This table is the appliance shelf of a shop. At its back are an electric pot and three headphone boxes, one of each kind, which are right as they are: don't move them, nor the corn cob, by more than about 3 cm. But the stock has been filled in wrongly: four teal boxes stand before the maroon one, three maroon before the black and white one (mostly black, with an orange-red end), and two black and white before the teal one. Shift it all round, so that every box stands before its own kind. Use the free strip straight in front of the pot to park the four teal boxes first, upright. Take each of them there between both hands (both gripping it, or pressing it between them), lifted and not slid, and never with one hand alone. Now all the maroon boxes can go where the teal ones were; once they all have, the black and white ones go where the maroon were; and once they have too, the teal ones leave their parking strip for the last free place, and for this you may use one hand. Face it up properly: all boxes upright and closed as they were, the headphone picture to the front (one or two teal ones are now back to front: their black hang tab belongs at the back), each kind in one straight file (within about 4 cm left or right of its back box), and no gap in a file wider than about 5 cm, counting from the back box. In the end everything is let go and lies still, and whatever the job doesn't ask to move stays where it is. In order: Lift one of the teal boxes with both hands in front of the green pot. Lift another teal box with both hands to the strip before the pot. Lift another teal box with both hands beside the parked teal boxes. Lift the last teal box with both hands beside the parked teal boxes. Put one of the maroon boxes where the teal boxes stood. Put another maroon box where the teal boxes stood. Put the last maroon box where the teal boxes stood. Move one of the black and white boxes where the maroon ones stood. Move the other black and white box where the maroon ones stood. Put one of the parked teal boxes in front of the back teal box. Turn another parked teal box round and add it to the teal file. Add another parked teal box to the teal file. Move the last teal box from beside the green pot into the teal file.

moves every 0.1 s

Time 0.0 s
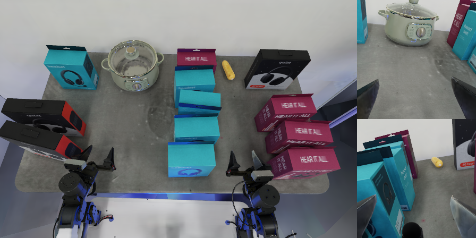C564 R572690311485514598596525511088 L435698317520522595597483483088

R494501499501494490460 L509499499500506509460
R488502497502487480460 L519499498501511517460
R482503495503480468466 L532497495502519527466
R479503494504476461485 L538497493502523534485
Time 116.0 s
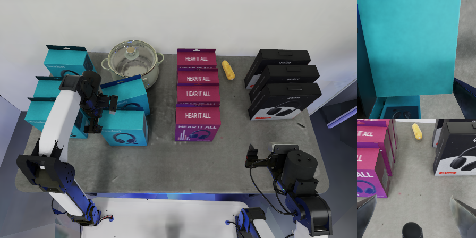C564 R579657306500561579600499501087 L437694341502600498499498400087

L533499503
L535501503
L532503503
L525508503499497501500
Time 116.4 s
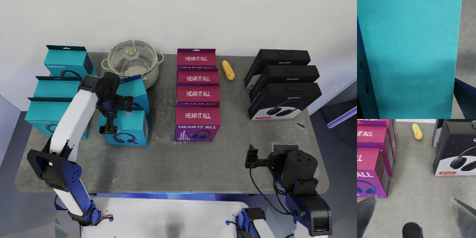C564 R579657306500561579600499501087 L450695341502600498498498400087

L520512503498498500500
L510509502
L503503502
L500500501501499500460
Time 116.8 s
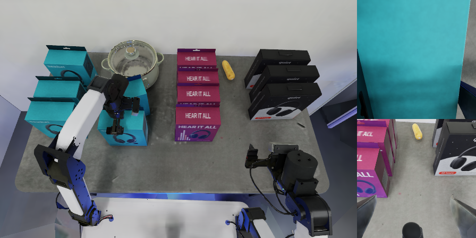C564 R579657306500561579600499501087 L454698341502600496499496400084

L499500500500499500460
L498489498500499500460
L498478497499499500460
L485474485499499498460
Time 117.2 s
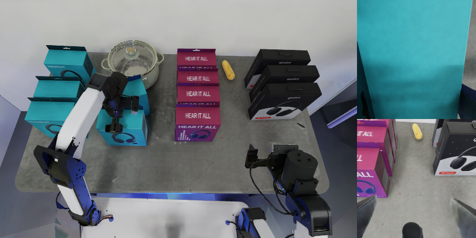C564 R579657306500561579600499501087 L453694340502600495499495400078

L473478473499499496460
L456485461499499496490
L448491458499499497490
L443496463
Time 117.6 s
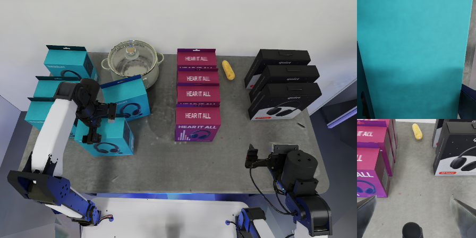C564 R579657306500561579600499501087 L436689326506599492502492400078

L440498469502502499490
L436499477504503500490
L434498483505504501490
L433499489507505503490
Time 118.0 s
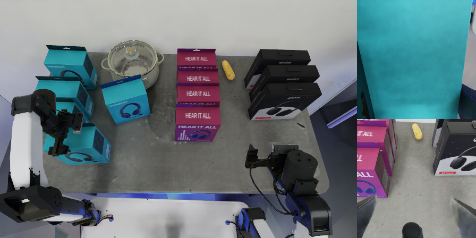C564 R579657306500561579600499501087 L411690317507600495503495400078

L432500491509505504490
L437502495511504504490
L443503499513503504490
L462508505514503503490
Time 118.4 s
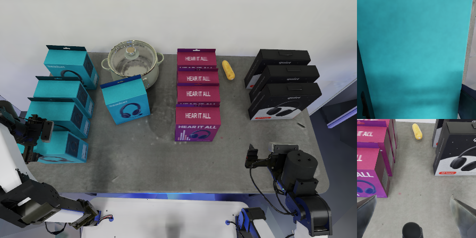C564 R579657306500561579600499501087 L388692314503600507501507400078

L476511509515502503490
L491506518511501501490
L497499526507499501490
L499496536504499501490
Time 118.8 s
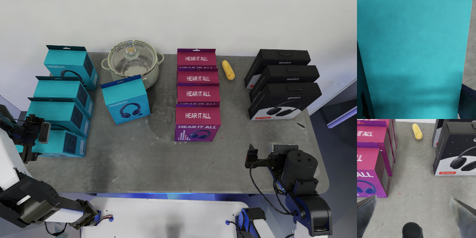C564 R579657306500561579600499501087 L385696319503599515499515401078

L498494541504498501490
L496494544503498501490
L496493548504499501490
L497493544505499501490
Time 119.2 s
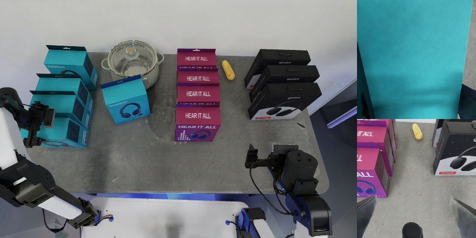C564 R579657306500561579600499501087 L384696332503599511499511401078

L497492541508499501490
L498491529508499501490
L498492519507499500490
L498492513507499500490
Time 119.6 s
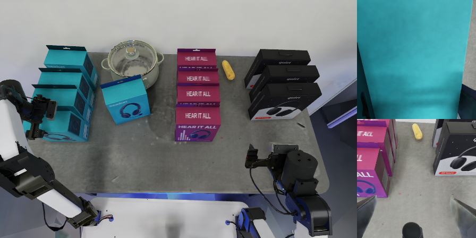C564 R579657306500561579600499501087 L384696338503599511500511401078

L499493512507500500490
L499493512507500500490
L499493512507500500490
L499493512507500500490
L499494510506500501490
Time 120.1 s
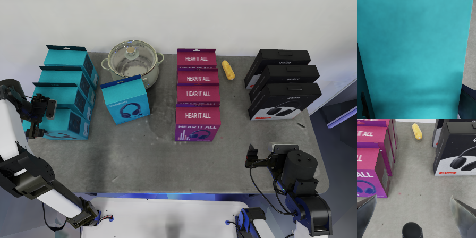C564 R579657306500561579600499501087 L384695339503599514500514401078

L499495507504500501490
L500498502
hold
hold
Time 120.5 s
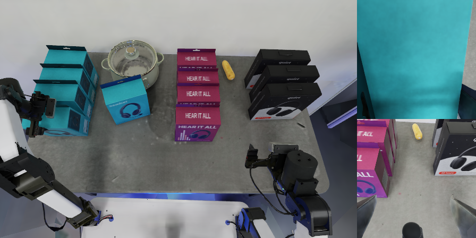C564 R579657306500561579600499501087 L384694341503598518500518402078

hold
L501502494493500500490
L501503490487500499490
L501505488483499499490
L500508483480499500490
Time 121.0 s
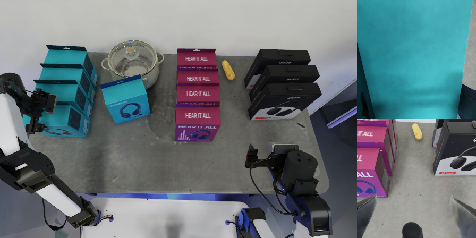C564 R579657306500561579600499501087 L384694343503599510499510401078

L499510483482499501490
L498511484484499501490
L498513487488499501490
L498515488490500501490
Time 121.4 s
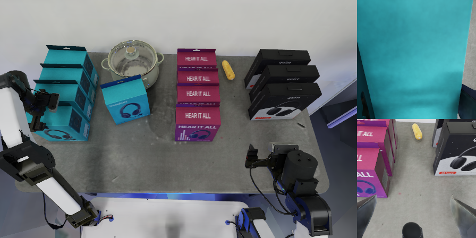C564 R579657306500561579600499501087 L384696342503600501500501400078

L498511487491500500490
L498508487492500501490
L498506486492500501514
L498506486492499501510
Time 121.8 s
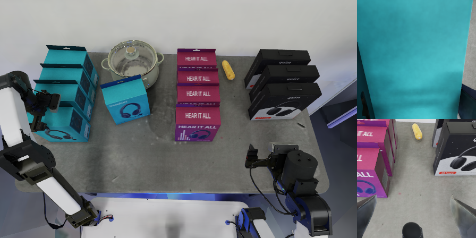C564 R579657306500561579600499501087 L384697342503600500500500400082

L501495489494499503509
L504485491495500505500
L510473493499501507500
L512466491501501508500
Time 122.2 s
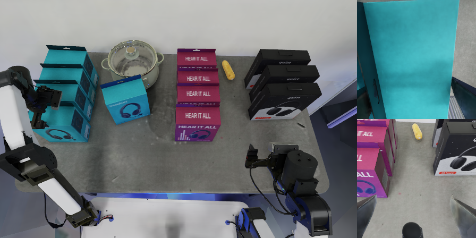C564 R579657306500561579600499501087 L387689343497600504499504400087

L513462489503500508500
L513463489505500507500
L524476498506496499500
L535487508506493492500
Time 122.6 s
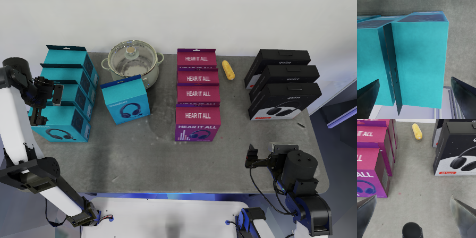C564 R579657306500561579600499501087 L395675345493598517499517402087

L548505519503488482500
L554515525500485475500
L552528529495485472500
L547534531492486473500
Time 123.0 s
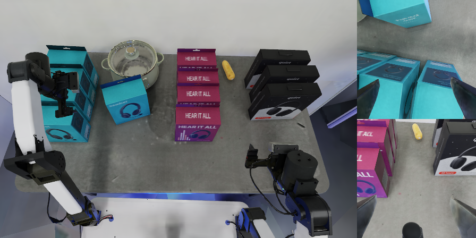C564 R579657306500561579600499501087 L412678355516596521517518403087

L539534528491489477500
L534532523491491482500
L525524515492494488500
L518518509493496493500
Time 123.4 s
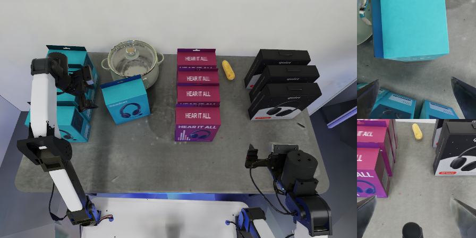C564 R579657306500561579600499501087 L427689366539591516531504405087

L508511502495498497500
L502508498496499499500
L498507496496499501500
L497507495496499501500
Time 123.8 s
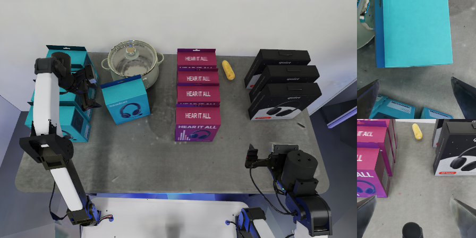C564 R579657306500561579600499501087 L429689367541590516532503405087

L497507495496499501500
L497507495496499501500
L497506496497500501500
L498505497
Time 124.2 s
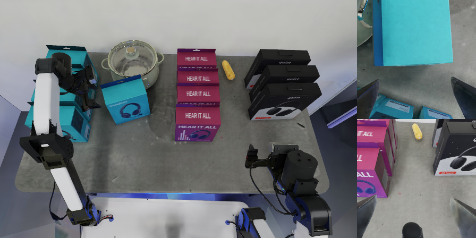C564 R579657306500561579600499501087 L428691366540590515532501405087

L498503498
hold
hold
hold
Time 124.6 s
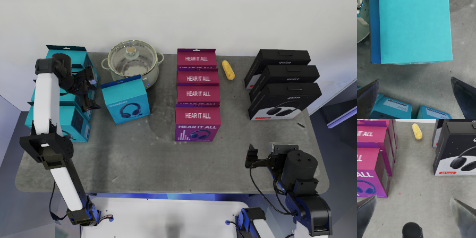C564 R579657306500561579600499501087 L428691366540591514532500405087

hold
L503500500500499500500
L505500499500498500500
L510500502
L514498506
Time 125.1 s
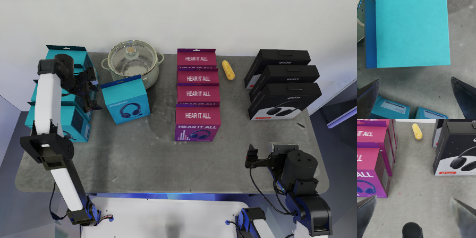C564 R579657306500561579600499501087 L430692366540591513533499406087

L518500508
L518501509
L523501512
L531501513
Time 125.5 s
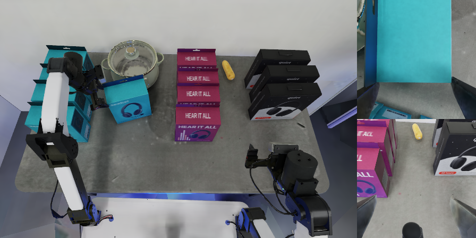C564 R579657306500561579600499501087 L436692369538591514534500406087

L534504512
L531507511499500498500
L523509509498499498500
L517510507498499498500
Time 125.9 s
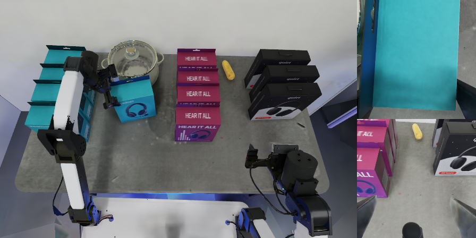C564 R579657306500561579600499501087 L446696372539591511533498406087

L510505505
L505501503
L503499501500499499460
L502499500500500499460
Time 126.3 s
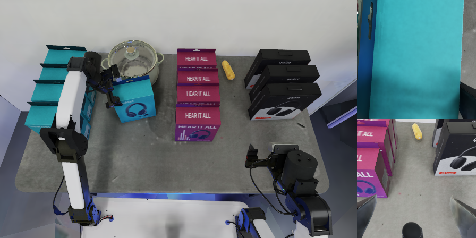C564 R579657306500561579600499501087 L448697373539591511533497406082

L501488498500501499460
L501477497500503499460
L491474481502510498460
L483478466504516497460
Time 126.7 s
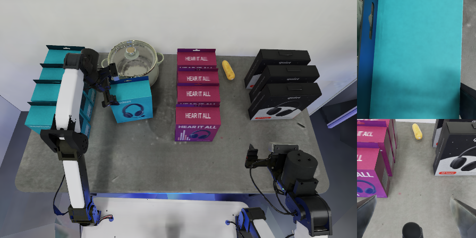C564 R579657306500561579600499501087 L445693368538592507526497404080

L476486453503520497490
L474491451504522496490
L481499460503519495490
L488503470502515495490
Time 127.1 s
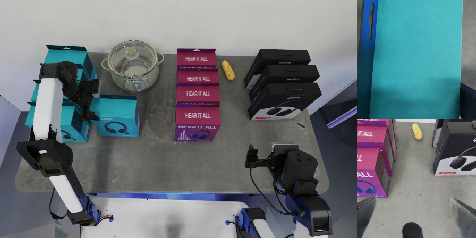C564 R579657306500561579600499501087 L433692350538592498505496400080

L498506485502509495490
L504508496503504495490
L507508501503501495490
L508507501502500495490
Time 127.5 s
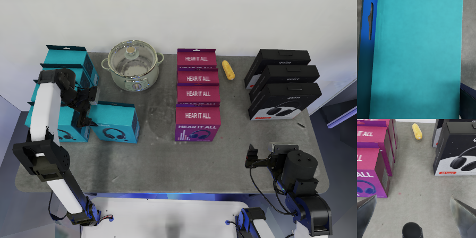C564 R579657306500561579600499501087 L432697347541591496499496400080

L506503501502500497490
L505500501
L504500502
L504499502
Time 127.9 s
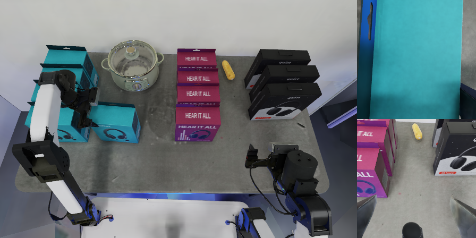C564 R579657306500561579600499501087 L432697347541591497500497400080

L504499501
L504499501
L504499501
L504499501
L504500501
L503500501
hold
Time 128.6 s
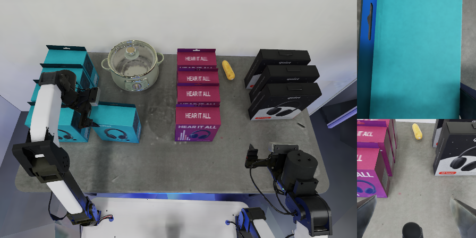C564 R579657306500561579600499501087 L433697347542591497499497400080

hold
hold
L500500501500500500514
L499500501500499501509
L499501501499499510508
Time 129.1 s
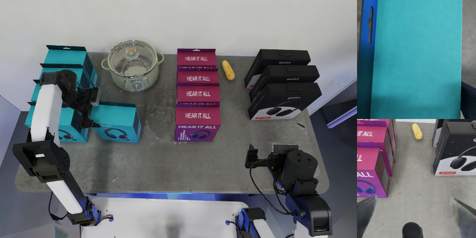C564 R579657306500561579600499501087 L434697347542591497499497400087

L497501499498498519500
L499500499499499527500
L498499500500498529500
L498498501500498525500
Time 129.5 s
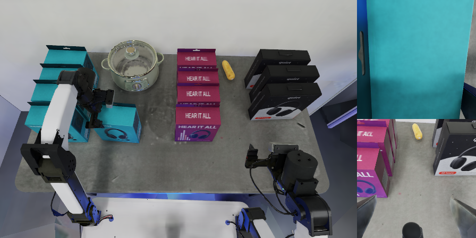C564 R579657306500561579600499501087 L437698347515599496498496400087

L496498501500498520500
L495498500500499512500
L494499499500499506500
L493499499500499504460
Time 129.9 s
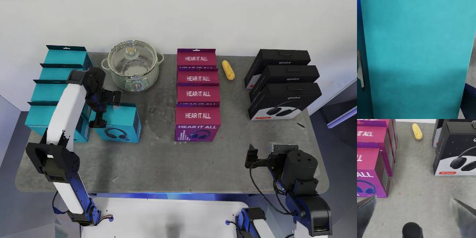C564 R579657306500561579600499501087 L438698347505600496499496400084

L493499498499499503460
L494488496499499503460
L495477494499499502460
L499474473498498499460
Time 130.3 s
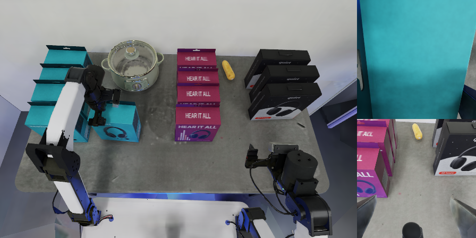C564 R579657306500561579600499501087 L438694346505600496499496400080

L502478454498498496460
L496485440497498495490
L488489439498498495490
L471495446
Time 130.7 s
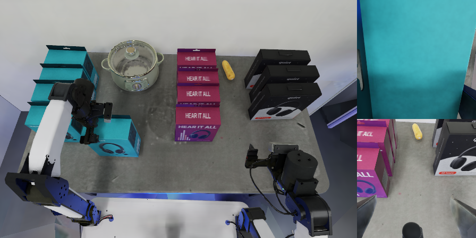C564 R579657306500561579600499501087 L436690325513599493502493400080

L459498454
L444499464502502503490
L435499471503504505490
L427500479505505507490
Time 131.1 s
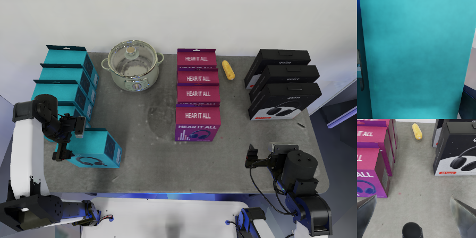C564 R579657306500561579600499501087 L415690313512599497504496400080

L424501485506505508490
L429502492509505508490
L435502495510505508490
L453505499511504506490
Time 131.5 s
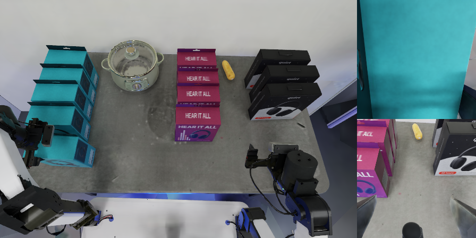C564 R579657306500561579600499501087 L391691311505600507502507400080

L468509502512502504490
L486507511509501502490
L496501520506500502490
L500498523
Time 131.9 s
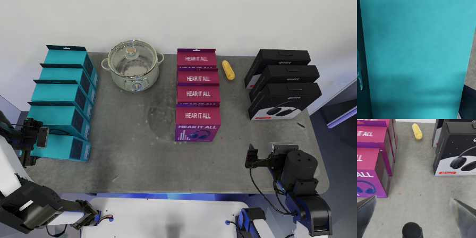C564 R579657306500561579600499501087 L385695316504598517500517401080

L499496522501499501490
L497494515
L497494508
L497494503
